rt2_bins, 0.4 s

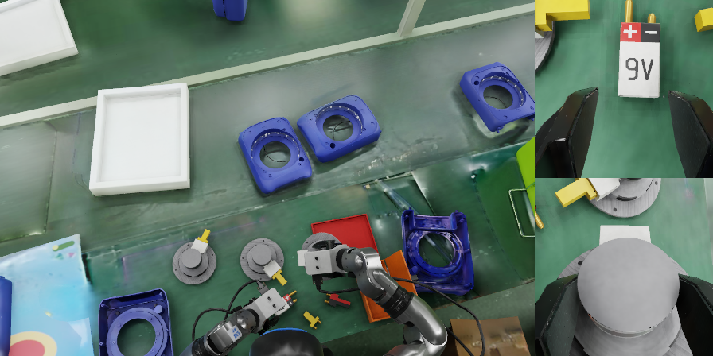R 297 -99 137, 26 48 -84, 95 4 32, 52. L 196 20 50, 30 -48 -82, -86 -52 -1, 43. Camera 47 34 1167, 42 -2 -91, -6 -100 0

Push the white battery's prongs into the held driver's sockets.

0 128 128 128 128 128 128 222 128 128 128 128 128 128 120
